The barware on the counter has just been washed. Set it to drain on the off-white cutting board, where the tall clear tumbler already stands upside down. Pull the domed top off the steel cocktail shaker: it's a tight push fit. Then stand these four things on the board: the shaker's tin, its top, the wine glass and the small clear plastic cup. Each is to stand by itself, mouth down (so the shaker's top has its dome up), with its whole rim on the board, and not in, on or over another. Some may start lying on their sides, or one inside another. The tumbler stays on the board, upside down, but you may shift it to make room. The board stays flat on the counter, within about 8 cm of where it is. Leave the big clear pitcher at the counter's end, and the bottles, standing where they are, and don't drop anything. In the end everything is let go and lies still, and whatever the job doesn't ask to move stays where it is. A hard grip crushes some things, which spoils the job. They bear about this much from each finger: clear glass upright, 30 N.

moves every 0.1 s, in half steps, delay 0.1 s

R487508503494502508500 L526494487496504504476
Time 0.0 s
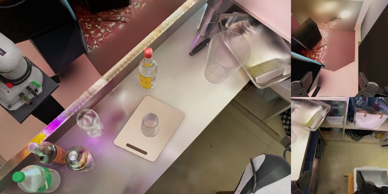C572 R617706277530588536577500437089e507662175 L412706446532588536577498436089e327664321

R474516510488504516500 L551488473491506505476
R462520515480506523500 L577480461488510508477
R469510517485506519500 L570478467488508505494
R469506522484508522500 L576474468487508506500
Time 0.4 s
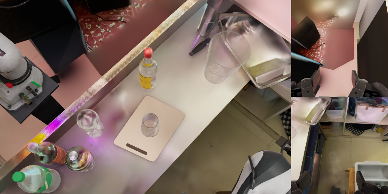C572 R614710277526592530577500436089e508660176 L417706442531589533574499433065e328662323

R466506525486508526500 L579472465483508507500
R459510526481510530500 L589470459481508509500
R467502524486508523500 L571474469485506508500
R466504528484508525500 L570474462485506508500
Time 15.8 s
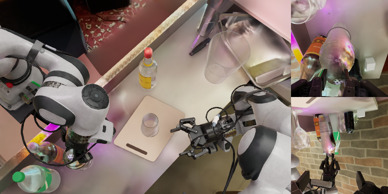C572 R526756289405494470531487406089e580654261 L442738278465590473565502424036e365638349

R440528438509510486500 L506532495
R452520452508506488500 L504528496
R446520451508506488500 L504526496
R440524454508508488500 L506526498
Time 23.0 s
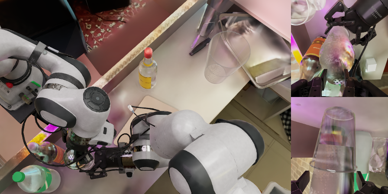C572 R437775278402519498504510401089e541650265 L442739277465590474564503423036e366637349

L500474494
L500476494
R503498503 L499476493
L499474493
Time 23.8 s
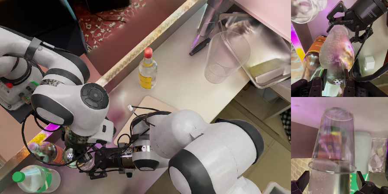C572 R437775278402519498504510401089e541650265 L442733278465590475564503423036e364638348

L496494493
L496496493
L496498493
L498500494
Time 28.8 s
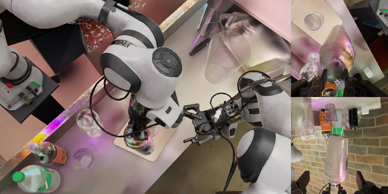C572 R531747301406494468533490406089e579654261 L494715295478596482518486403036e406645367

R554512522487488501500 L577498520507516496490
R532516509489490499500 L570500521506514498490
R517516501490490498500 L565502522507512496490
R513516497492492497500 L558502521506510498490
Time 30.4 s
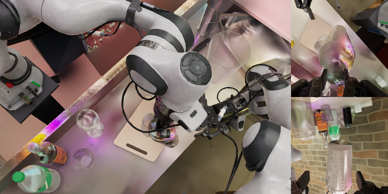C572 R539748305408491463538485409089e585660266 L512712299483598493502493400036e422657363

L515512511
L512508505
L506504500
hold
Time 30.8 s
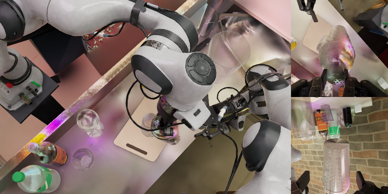C572 R539748305408491463538485409089e585660266 L514714301483598494502494400036e424659363

L499496499
L497494500
L496496501
L496498501
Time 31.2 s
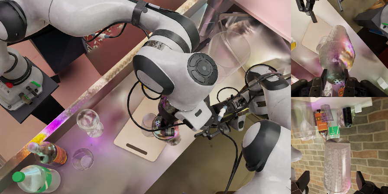C572 R539748305408491463538485409089e585660266 L515714301483598493502494400036e424659363

L497500503
L497500503
L497500503
L497500503
L497500503
L497500503
L497500505
L497500505
R485500486499500499500 L497500505
R472502477497500497500 L497500503
R458500470 L497502503
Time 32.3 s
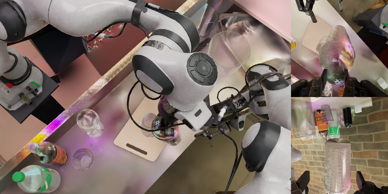C572 R539748304408491463538485409089e584660265 L515714301483598494502494400036e424659363

R449502470498502494500
R445502474500502494500
R442500479
R444498485503504497500
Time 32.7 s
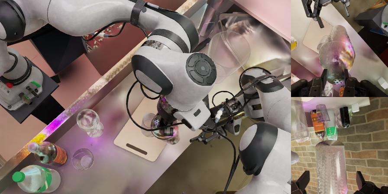C572 R534748300408492461540482410089e582657264 L514714301482598494502495400036e424659363

R448498493503506497500 L503500497
R455498497503508500500 L503500497
R466500504503508500500 L503500497
R470500505503510500500 L502500496
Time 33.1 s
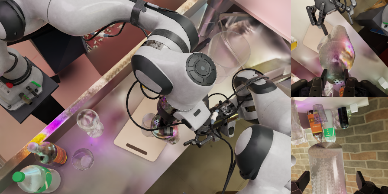C572 R528748296409493459541481411089e579655263 L514714302482598494502495400036e424659363

R471500507504510502500 L502500496
R468500507504510502500
R466498504506508500500
R466500504506508500500
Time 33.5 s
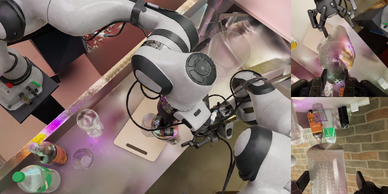C572 R526747296409492460541481411089e578654262 L514714301483598494502494400036e424659363

R471498507506508500500
R475500508506508500500
R481500512506508500500
R484500512506508500500
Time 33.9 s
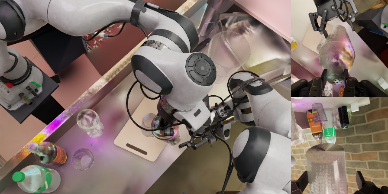C572 R524747295409493460541481411089e577653262 L514714301483598494502494400036e424659363

R484500512504508502500
R484500512504508502500
R485500508503506500500
R491500505
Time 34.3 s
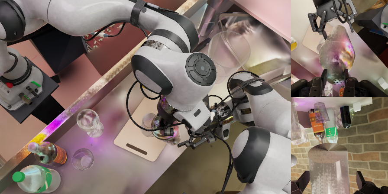C572 R523747296408493462539482410089e577653261 L514714301483598494502494400036e424659363

R494500502
hold
hold
hold
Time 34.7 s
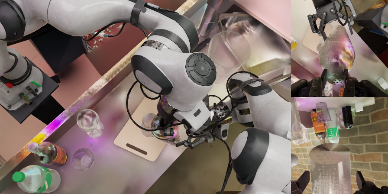C572 R522747296407493463537483409089e576652261 L514714301483598494502494400036e424659363

hold
hold
R501500501500500500460
R501500501500500500460
R501500501500500500460
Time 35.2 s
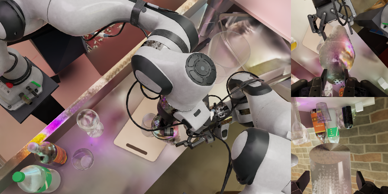C572 R522747296407493463537483409081e576652261 L514714301483598494502494400036e424659363

R501500499500500500460
R501498499499500501460
R501498499499500501460
R501498499499500501460
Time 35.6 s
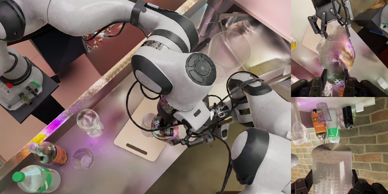C572 R522747296407494463537483409072e576652261 L514714301483598494502494400036e424659363

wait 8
R503502500 L499494501
R503504500 L497490503
R506510500 L496484504
R507514499 L494476502
R508520501 L490466504
R510526499 L486454505
R510534499 L481442506
R513542499 L477430507
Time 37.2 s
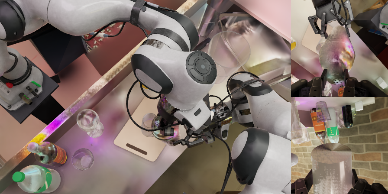C572 R522747296407492463537483409072e576652261 L514713301483598493502493400036e424658363

R535542522503504492490 L477434507
R557534540507508486490 L483450505
R574522557510510481490 L489474496
R563514551510508484490 L492492494
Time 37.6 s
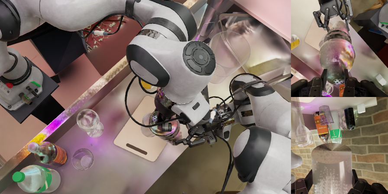C572 R525750298406495467533482407072e577653261 L512705302484598494502494400036e422657362

R560516562510510478490 L495498494
R554520570507512472490 L495498494
R543518564506510473490 L496498496
R530508549545504490490 L499498496
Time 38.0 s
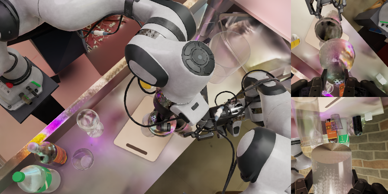C572 R534753306404505474525484404072e579653260 L511705302483598494502494400036e422657362

R517502531582496508490
R509500522614490520490
R505502514627486526490
R505504512633486527490
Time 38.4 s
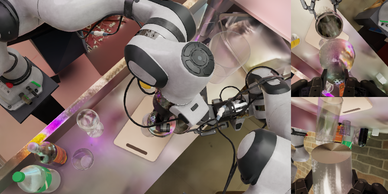C572 R536753310403510477525523406072e579652259 L511704302483598494502494400036e422657362

R506506510634484528490
R507508507636482527490
R507510505636482527490
R508512501636480527490
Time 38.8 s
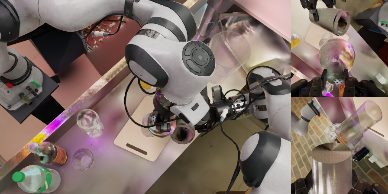C572 R536752311403509478520581445072e580652258 L511704302483598494502494400036e422657362

R509514498636480527490
R507514496636480527490
R507516496636480527490
R506516498636480527490
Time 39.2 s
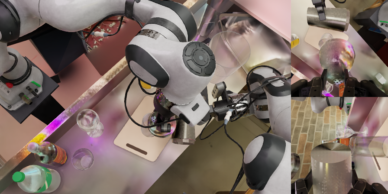C572 R536751311403510479507599513072e582652256 L512704302483598494502494400036e422657362

R506516498636480527490
R506516498636480527490
R506516498636480527490
R507516499636480527490
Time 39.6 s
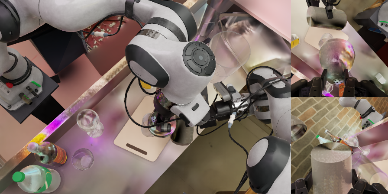C572 R536751311403510479491566574072e583652254 L512704302483598494502494400036e422657362

R507516499637478528490
R494534521599488509490
R485548543560498492490
R477552552531504483490
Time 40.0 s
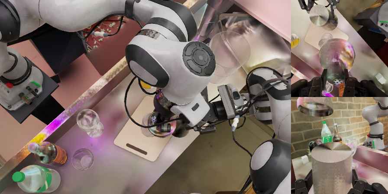C572 R536753312403513480481511598072e584651253 L512704302483598494502494400036e422657362

R467546553518508484490
R466538549513508488490
R468534542512508489490
R472528535510506491490
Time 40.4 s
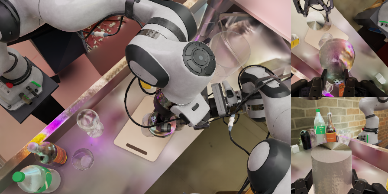C572 R532759318404523485485504599072e583651254 L512704302483598494502494400036e422657362

R477524531509506492490
R480518529509506492490e506502500
R483516526509504495490e507502499
R483512526509504495490
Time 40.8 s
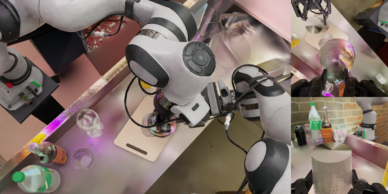C572 R529763321405527487488503599072e582651255 L512704302483598494502494400036e422657362

R487512528507506496490
R487512528507506496490
R491508524506504498490
R493506519506502498490
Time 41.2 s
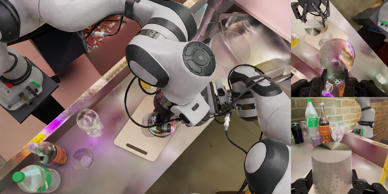C572 R527765322405529489490502599072e582651255 L512704302483598494502494400036e422657362

R495502518506502500490
R496502517
R496502517
R496502517
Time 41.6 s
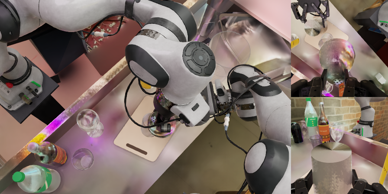C572 R527765323405530490490502599072e582651255 L511704302483598494502494400036e422657362

R496502514
R496502511
R499500508
R501500507
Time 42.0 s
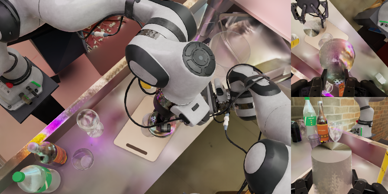C572 R526765324405530491490500600072e581651255 L511704302483598494502494400036e422657362

R502500506
R502500506
R502498506
R502498506
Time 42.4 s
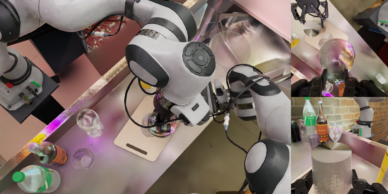C572 R526765324405530491491500600072e582651255 L511704302483598494502494400036e422657362

R500498503
R500498500
hold
hold
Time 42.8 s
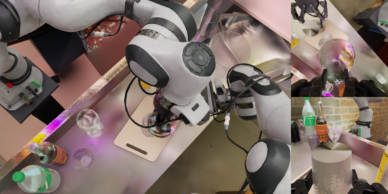C572 R526765325405529491491499600072e583652255 L511704302483598494502494400036e422657362

hold
R503508497
R506516498
R507524499
R510530499
R510534499
R511536498
R512538495
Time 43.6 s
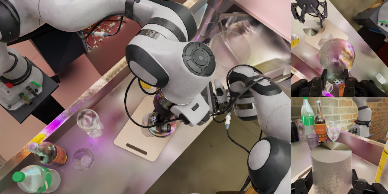C572 R526768326404529493492500600072e585654257 L511704302483598494502494400036e422657362

R509538492e528524510
R508538491500494497490e529524509
R508536491502494496490
R506534492500494497490
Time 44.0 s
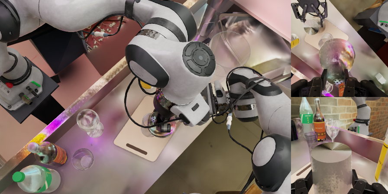C572 R527772326404528494493500600072e588656258 L511704302483598494502494400036e422657362

R506534492502494496490
R505534490502494496490
R505532490502492496490
R505528488500492494490e525520502
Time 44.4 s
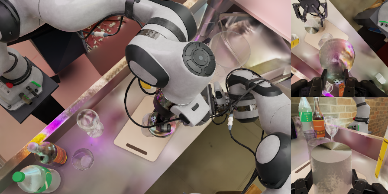C572 R527775326404528494494500600072e590659259 L511704302483598494502494400036e422657362

R505530488500492494490e527522500
R505528490500494497490
R505526490
R505522490497496497490
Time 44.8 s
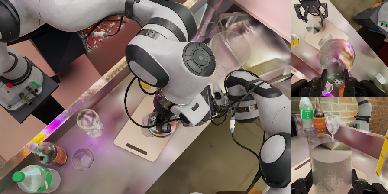C572 R527778326404528493493499600072e593661260 L511704302483598494502494400036e422657362

R505516490499494496490
R504512489499494496490
R504510489498494494490
R505510488498494494490
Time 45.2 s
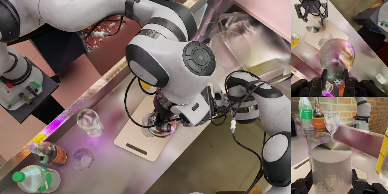C572 R527779326404528494493499600072e594663260 L512704302483598494502494400036e422657362

R504508489499496496490
R502506493
R503506495
R503506495
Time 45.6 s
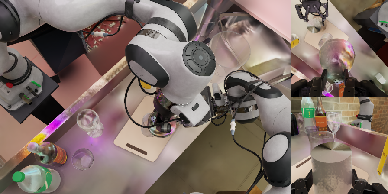C572 R527779325405529492491498600072e594663260 L511704302483598494502494400036e422657362

R502506496
R502506496
R502506496
R502506496
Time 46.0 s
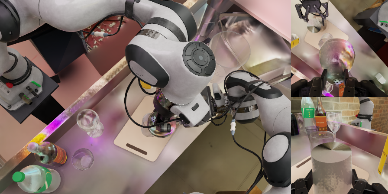C572 R527780325405529492491499600072e594663260 L511704302483598494502494400036e422657362

R502506496
R500506497
R500506497
R500506497
R500506497
R500506497499498499518 L470506497501512501490
R500506497499498499518 L441512494503524503490
R500506497499498499518 L421516492505532503490
R499502499500500500515 L410518492505538503490
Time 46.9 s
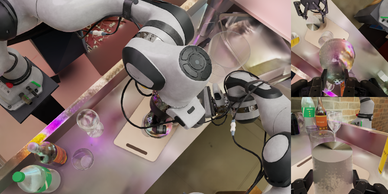C572 R528781325405530491490500600082e595663260 L507705301481598496497496400036e420655362

R494492502e510504494 L406518490503540503490
R494488502e512504492 L409518490503540503490
R518478505 L408518493501540504490
R542472505 L408518493501540504490
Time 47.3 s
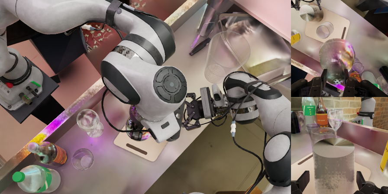C572 R528782325405531491490500600090e596664260 L493708299478597505479500402036e412649363

R559470504 L413516492500538503490
R564460494504494502500 L414520490500540503490
R562454485510486502500 L414522490500544503490
R551458482510484502500e509490474 L430520493499538501490
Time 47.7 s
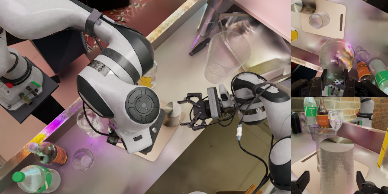C572 R535779324405530491490499599090e598664257 L479712298477596513461503408036e402644362

R539454463518474500500e502480469 L451538496500542503490
R530448444527466500500 L470556500498548504490
R522444438531464502500 L497574503498548507490
R521446436530464500500 L522584507500548506490
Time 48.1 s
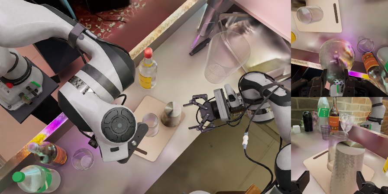C572 R541775318407530481478491597090e600663253 L469719298477595521443505418036e396641360

R521452439528466499500e485464459 L537580505500544506490
R518454436527466497500e489464454 L544582496498544507490
R515454433527468500500 L546586489498544507490
R514456431525470502500 L548586485497542508490
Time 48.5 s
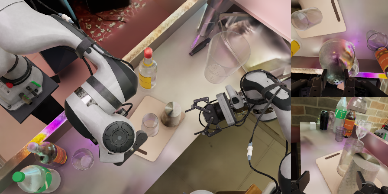C572 R544770311411533469462480590090e600660249 L472731303480593530428507431036e399642361

R516460427525468502500 L546588486497542508490
R514462426526468499500e482462446 L548590487498542507490
R513462427527468497500e497470433 L548586487498542507490
R513460427527468497500 L545588487499542508490
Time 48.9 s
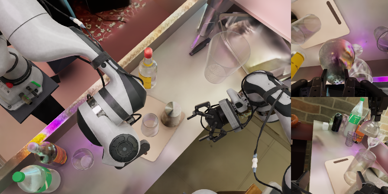C572 R546765303416536460449470581090e601658243 L477745305484592535416506446036e408646361

R514460426525468502500 L545588487499542508490
R514466429525468504500e531506417 L545588487501542507490
R511466431524468506500e541520416 L546592489501542507490
R507466435525468510500 L546594489501542507490
